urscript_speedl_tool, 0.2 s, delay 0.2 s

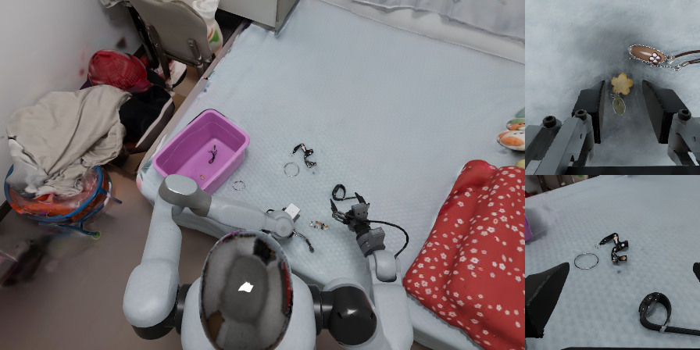R 325 1115 434, -26 31 92, 96 0 27, 98. L 125 1319 359, 17 96 20, 75 0 -66, 34. Camera 1337, 2 91 42, 100 -2 0

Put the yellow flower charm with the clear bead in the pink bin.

speedl(in_tool([0.000, 0.000, 0.000, 0.00, 0.00, 0.00]), a=5) # right
rq_move(0) # right
speedl(in_tool([-0.002, 0.000, 0.000, 0.00, 0.00, 0.00]), a=5) # left
rq_move(166) # left
